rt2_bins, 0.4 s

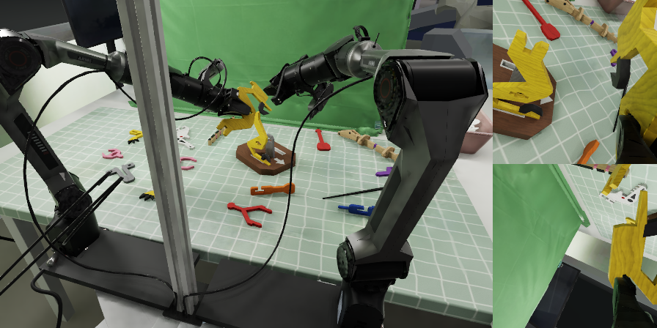R 349 -48 278, 51 72 -47, -84 29 -47, 25. L 320 18 223, 57 -69 -44, -47 -72 52, 8. Camera -390 -207 531, 81 25 -54, 29 -96 0

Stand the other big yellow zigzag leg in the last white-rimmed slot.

0 117 116 134 88 92 145 196 114 129 136 94 174 133 255
